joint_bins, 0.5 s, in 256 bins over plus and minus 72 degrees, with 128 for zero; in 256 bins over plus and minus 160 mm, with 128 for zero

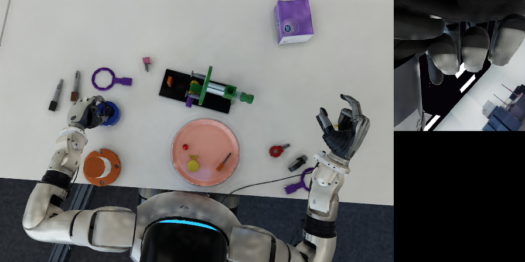R joints 19 -54 -19 -23 17 10 -19, 302 -277 269, 80 56 -21, -57 62 -53, 38, tips -14 -72 126, -14 -123 125, -1 -82 78, 13 -84 74, 29 -88 66. L joints 15 67 -14 -2 -5 13 -2, 260 270 33, 28 -65 -71, 92 39 0, 25, tips 21 72 133, 19 109 132, 20 80 83, 32 82 74, 44 86 63. Camera 132 -11 899, 12 2 -99, 13 -99 0

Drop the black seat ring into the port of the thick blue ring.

128 128 128 128 128 128 128 119 128 128 128 128 128 128 128 128 128 128 128 128 128 128 128 129 128 128 128 128 127 129 107 127 125 129 128 130 129 128 128 128 128 128 128 128 128 128
